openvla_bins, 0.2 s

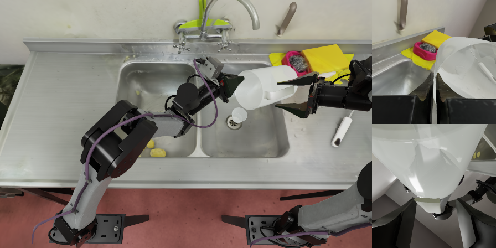R 270 -84 580, -80 -19 57, 4 93 36, 59. L 169 -145 646, 80 -60 -2, 48 67 -57, 3. Camera 864, 0 -39 -92

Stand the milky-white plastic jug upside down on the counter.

128 128 128 129 129 128 169 128 127 129 128 127 127 0
